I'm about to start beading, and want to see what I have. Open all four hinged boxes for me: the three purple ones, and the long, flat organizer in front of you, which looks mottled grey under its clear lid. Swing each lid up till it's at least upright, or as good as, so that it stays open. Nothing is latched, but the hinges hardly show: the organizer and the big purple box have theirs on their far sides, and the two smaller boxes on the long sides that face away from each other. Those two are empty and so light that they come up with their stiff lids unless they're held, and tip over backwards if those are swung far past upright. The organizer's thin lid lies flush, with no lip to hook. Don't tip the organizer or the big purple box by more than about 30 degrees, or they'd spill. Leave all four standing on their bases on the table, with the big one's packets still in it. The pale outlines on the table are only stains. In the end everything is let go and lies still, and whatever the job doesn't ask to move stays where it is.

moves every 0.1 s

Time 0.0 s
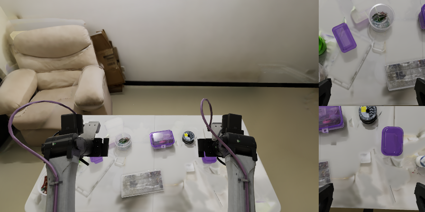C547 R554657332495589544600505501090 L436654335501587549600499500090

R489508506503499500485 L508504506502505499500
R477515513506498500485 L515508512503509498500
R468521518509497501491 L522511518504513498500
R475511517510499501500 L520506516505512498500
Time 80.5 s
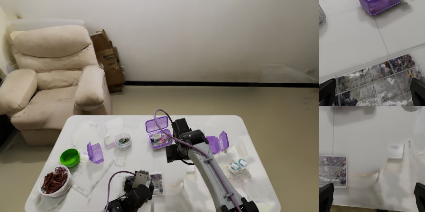C547 R527678335497596527599500511089 L482708322516557580597506476080

R512493503505495501500 L513484522502505497500
R499499506502495501500 L511486527502505497500
R495503505500496501500 L510485530502504496500
R495503505500497501500 L513484529503505495500
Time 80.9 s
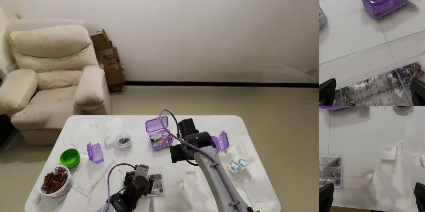C547 R530676334497595530599500513089 L481708328515559579597507476080

R496503505 L515484521503505495500
R495503505 L515485515503505495500
R496503505 L512479497503504496505
R497504504 L508474483503503496505
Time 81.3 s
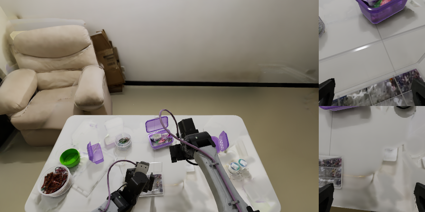C547 R529677335495595530599500514089 L483706330519557580596506473083

R498503503 L504472474502502497500
L500481478
L491489484497497501505
L488489488497497502505
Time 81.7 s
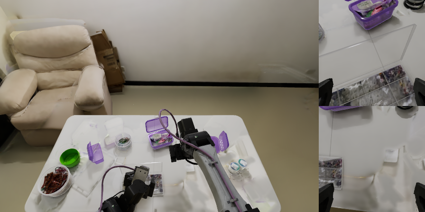C547 R529677336495595530599501515089 L483699323523554581595504470088

L488486490497498501500
L491483492
L494485493
L495488494
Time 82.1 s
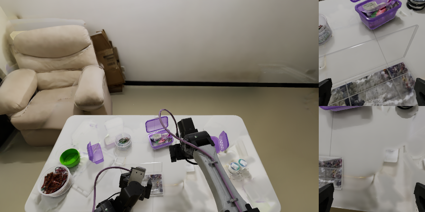C547 R529677336495595530599501515089 L480695321522554581596504471089

L495490495
L496488495
L497486495
L498486496
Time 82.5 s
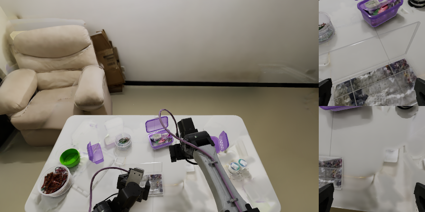C547 R529677336495595530599501515089 L478694319521556580596505471089

L499488498
L501491499
L502491500
L502490501
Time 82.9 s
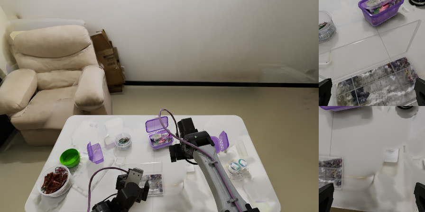C547 R528677336495595529599501515089 L477694318521556580596505472089

L503490501501499497500
L503492501
L502496500
hold
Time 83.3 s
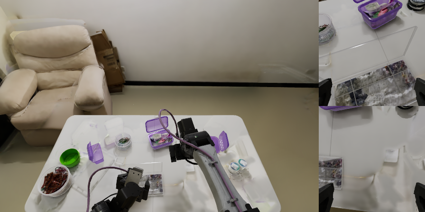C547 R528677336495595529599501515089 L478692318521555581596503472089

hold
hold
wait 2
R486499506501498502492 L487499502500497500500
R472498512502495505492 L473497503500493500500
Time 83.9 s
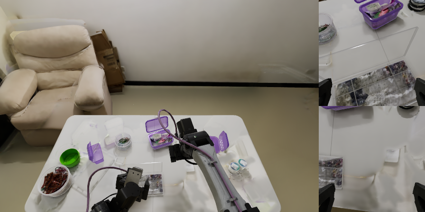C547 R527678336494596528599501517084 L476691319519555581597503475089

R461497518503493507495 L463496503500490500500
R468493519504496508500 L471500500500494501500
R466491520505496509492 L473503500499496502500
R463491520505496510492 L471506501498496502500
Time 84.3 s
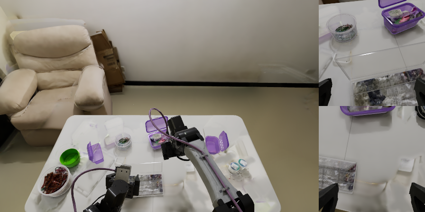C547 R516679340487595528597506524077 L464688321509552585599501489089

R456492522505494511493 L465507502498494502500
R464493519504496509500 L476508500497498502500
R464493519504496510489 L479512501497500502500
R462492519505495510491 L478513504497500502500
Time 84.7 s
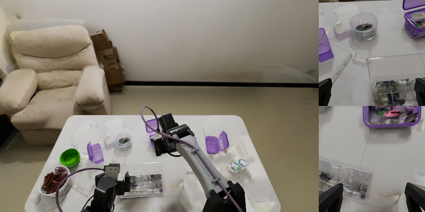C547 R505679344479594528595512530066 L452688322499553585600501501089

R455492521505494511495 L471513507498497501500
R462493518504495510500 L482512506499500501500
R462493518504495510492 L485513510500502500500
R460493519505495511492 L483514514501501500500
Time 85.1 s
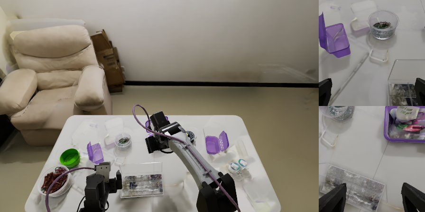C547 R494680348470591528591518537059 L441690324490554583599502511089

R454493521505494512494 L474516517501497500500
R462493517504495511500 L482512515
R461494517504495511492 L484511519504500500500
R459493518505495511490 L482511522505498501500
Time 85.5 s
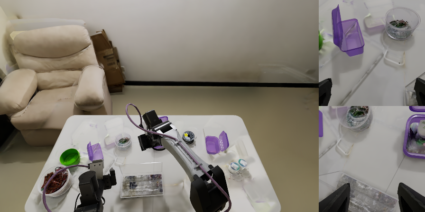C547 R483681352462588527587524543050 L432694327483556581598501519089

R452494520505493512493 L477516524504495501500
R460494517504495510500 L481512519505496501500
R461495517504495511490 L481511521507495502500
R459495517505494511492 L481513523508494502500
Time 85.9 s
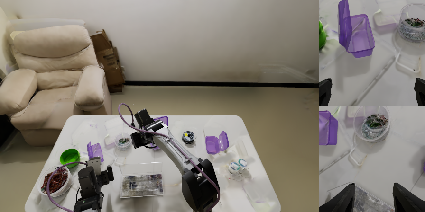C547 R471683356454585526582529549040 L426701333479558579597501525089

R452495518505493512495 L479517526507492502500
R460495515504494511500 L481515519506492501500
R460496515504494511492 L483513519508490502500
R459497516504494512492 L485512521510489502500
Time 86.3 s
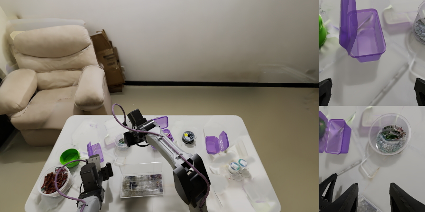C547 R459685359447581524577534554032 L421709339472559576594502533089

R452498518505493513493 L486521522509488502500
R460498514504494511500 L490516516508490501500
R460500513504493511489 L492499511510493502500
R459500514504493512490 L494487508511496502500
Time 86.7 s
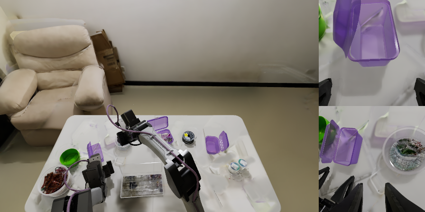C547 R448689362439577522570539560021 L418716343465557574591502542089

R454501517505492513495 L497490503508498501500
R461501513504493511500 L500497499504500501500
R462505511504493511492 L501501497
R462507511504493512492 L501502496
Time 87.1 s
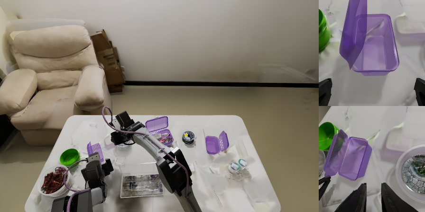C547 R437694365433572519563543564014 L417714345463553576590501543089

R459509514505492513494 L501503496
R465507512504493512500 L501503498
R471507509504493511492 L502502499
R477505508504494510492 L502502500
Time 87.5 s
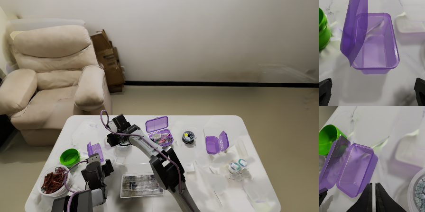C547 R429701367427567515557547568001 L418714344463552577590500543089

R479503508505494510500 L502502499
R481503507505495509500 L501501500
R484502506505495508500
R485500505505495508500
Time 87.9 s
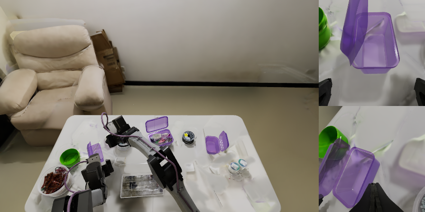C547 R425705368424563514552548570000 L418714344463552577590500543089

R487499505504495507500
R488500505504496506500
R488501505504496506500
R488500505504496506500
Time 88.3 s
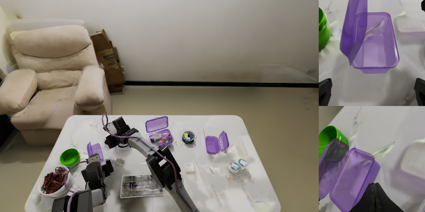C547 R424708369422561512550549571000 L418714344463552577590500543089

R489497504504496506500
R491494504504497505500
R492492503504497505500
R493492503504497505500
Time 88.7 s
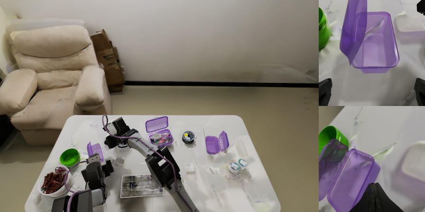C547 R423708369421560512549550572000 L418715344463553577590501543089

R493492503504497504500
R494493503503498504500
R495495503503498503500
R497497502
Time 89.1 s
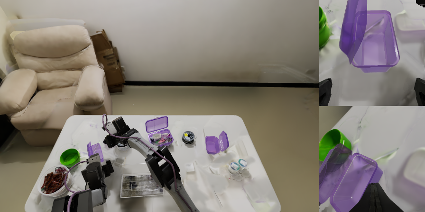C547 R422707370419557512546549574000 L418715344463553576590501543089

R498499501
hold
hold
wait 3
R495502498497502500500 L498505504503499501500
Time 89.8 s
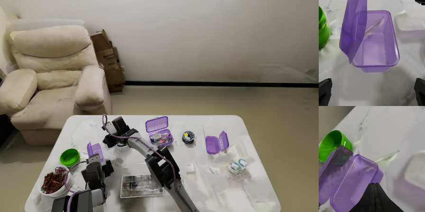C547 R421706370418557512545549575000 L418715344463553576590501543089

R490503495496503501500 L497511508505499501500
R486504493494504501500 L496514512507499502494
R484505492492505501500 L495510514511498503494
R484505494492506501500 L493502517514498504494
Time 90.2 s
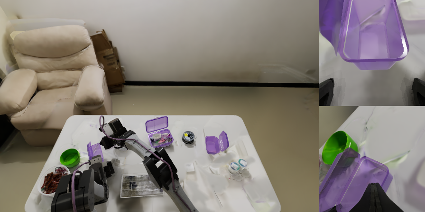C547 R416707367417556510544553572000 L417724346463554576590501543084

R486505496492507501500 L492498518516498505500
R492504499494507500500 L492489515515498505500
R493503500495507500500 L491487516514498505500
R493502501495507500500 L492488515511498504500
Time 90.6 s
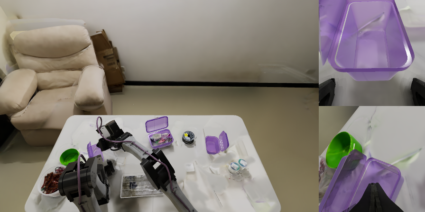C547 R412708365417555509546558568000 L416725350462545581590499543082

R492502502496507500500 L492490515510498504500
R494502502496506500500 L493490511508498504500
R495503501496506500500 L494492505506498503500
R495503501496506500500 L496493502504498502500
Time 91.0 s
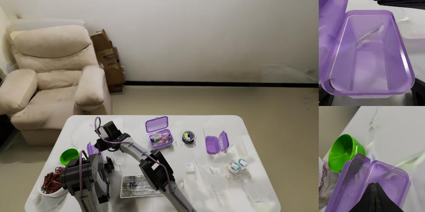C547 R410709364417555509547560564000 L415724354461540583590499543082

R494503501496506500500 L497495500503499502500
R493503501497505500500 L497497500502499502500
R495502502498505500500 L497497499502499502492
R498503502498504499500 L498498499502499501492
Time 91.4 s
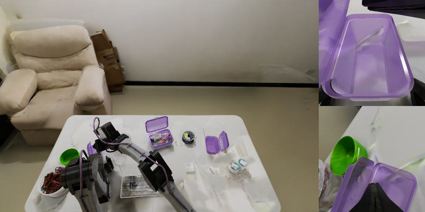C547 R408709363417554510548562562000 L415723354460538584590499543076

R500503503499504499500 L498498499501499501484
R501503503499503499500 L499499498500499500484
R502503503499503499500 L499501498500499500484
R502504503499503499500 L499501498500499500484
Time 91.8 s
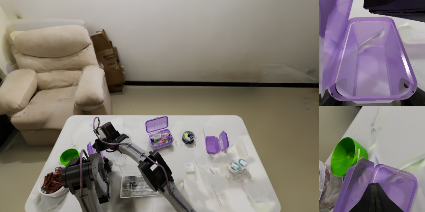C547 R407708363417554510548563561000 L414722354459536584590499544055

R501503502499503499500 L500501498500500499484
R501503502 L500501498499500499484
R501503501 L500501499499500499492
R501503500 L500501499499500499492
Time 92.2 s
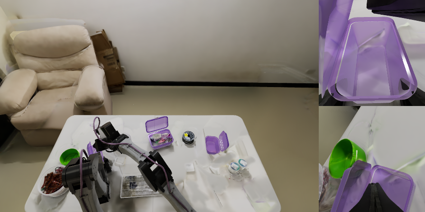C547 R408709364417555512550563560000 L414722354459536584590499544055

R500502499 L500501499499500499492
R501502499
R501503499
R501502499
R501502499
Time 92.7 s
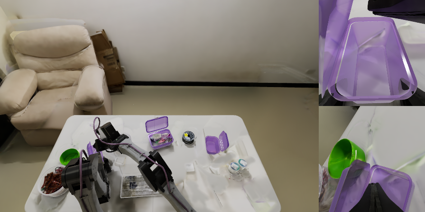C547 R408709364417555512550563560000 L414722354459537584590499544055

hold
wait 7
R497496498
R494493496500500501500
R491491495
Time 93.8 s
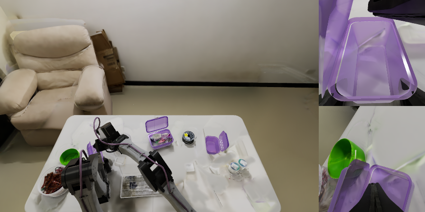C547 R408709364417555512550563559000 L414722354459537583590499544055

R487489493500500502500
R484487492
R485489493501500503500
R489492496
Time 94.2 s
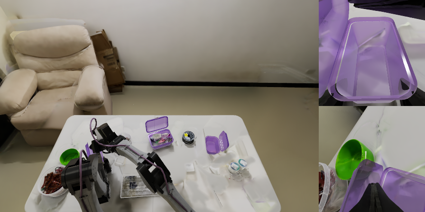C547 R404707361416553512548563560000 L414722354459537583590499544055

R491495499
R489495498500501502500
R489494498
R490494498
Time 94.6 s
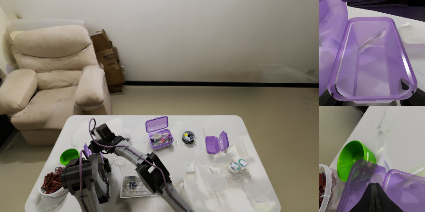C547 R402707361416553512548564560000 L414722354459537583590499544055

R490495497501500502500
R492495498
R494496499
R494496499
R494496499
R494496499
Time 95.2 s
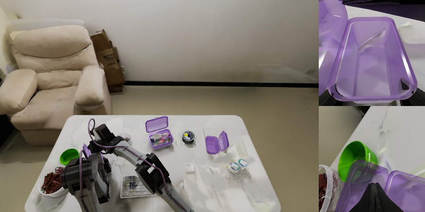C547 R401707361416552512548564560000 L414722354459537583590499544055

R494496499
R495496499
R497496500
R499497501
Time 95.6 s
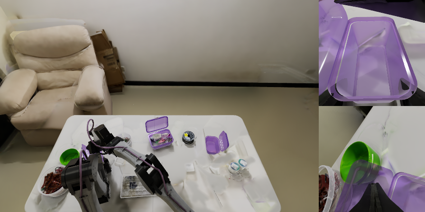C547 R400706360415552512547564560000 L414722354459537583590499544055

R500497502
R500498502
R500498502
R501499502
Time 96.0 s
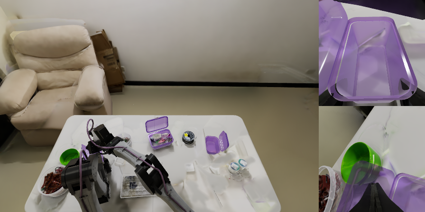C547 R400706360415551512547564560000 L414722354459537583590499544055

R501499502
R501499502
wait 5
R514496507
R526491513
R530489513
R536473511502500497500
R534458506506499495500
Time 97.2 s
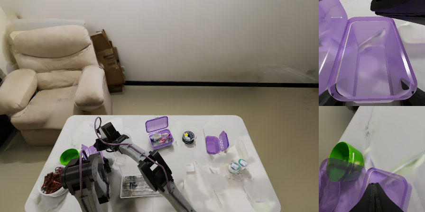C547 R409709366418555514552563557000 L414723354459537583590499544055

R528448500508498495500
R530444498510498494500 L500501500500500500514
R536452496510499491500 L500501500500500500511
R538466496507500490500 L500500500501500500507
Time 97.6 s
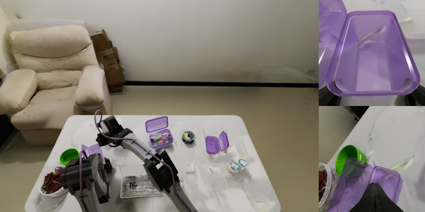C547 R416696366420557518554556563000 L414724353459540582590500544066

R543471497507501488500 L500495502
R547473497508502488500 L500494503503500501500
R545474494507501488500 L499492503504500501500
R545470492508501489500 L500492503504500501500
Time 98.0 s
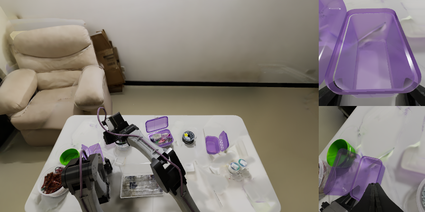C547 R427690367427564523560546565000 L414724353459539583590500544065

R543469492509501489500 L500493503503500501500
R543473490508501489500 L500496502
R532479491506500492500
R529483491505500493500
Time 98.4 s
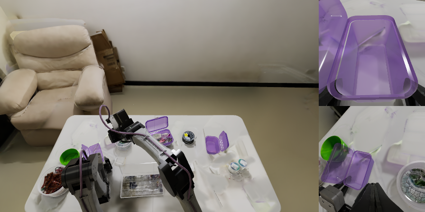C547 R437684366432567529564536567000 L414723353459537583590499544065

R527487491504500493500
R527487490503500493500
R525484491503500495500
R522483491504500496500
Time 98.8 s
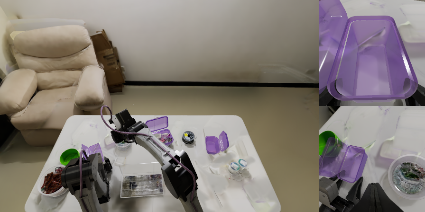C547 R442683366436570531567531568000 L414723353459537583590499544065

R520484491503500496500
R519485491503500496500
R518486492503500496500
R519486492502500497500
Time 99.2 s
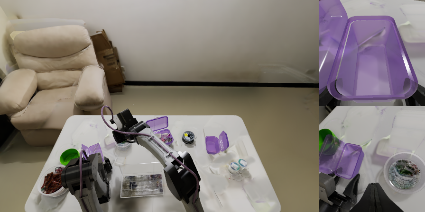C547 R445682365438571533567528568000 L414723353459537583590499544065

R517486492502500497500
R515487492
R512489492
R511490491
